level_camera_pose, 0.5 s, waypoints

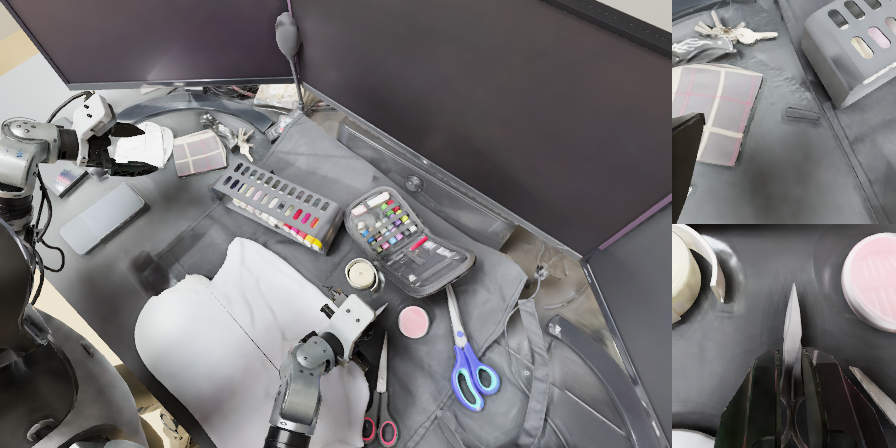R 49 737 195, 61 57 56, 69 -1 -73, 8. L -340 602 456, 72 60 35, 44 -1 -90, 82. Camera 781, -1 89 46, 100 1 0
R512684299561557556569499427008 L415651364572560535544499410082

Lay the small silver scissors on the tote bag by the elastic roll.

R514687300560555557569500428004
